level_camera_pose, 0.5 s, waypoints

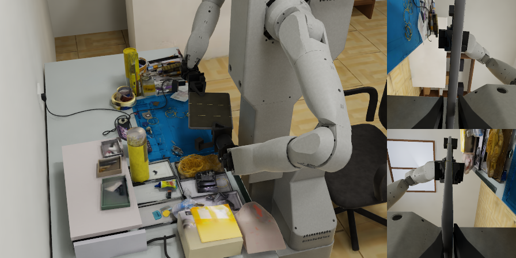R 31 1145 1709, 24 2 -97, -3 100 2, 8. L 85 1148 1512, -25 0 97, -3 -100 -1, 15. Camera 1299, 0 61 79, 100 0 0
R508786677524502403497600502008 L521787628475500597497400499015

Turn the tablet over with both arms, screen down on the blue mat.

R508786677525502403499600501000 L521787628476500597499400500040
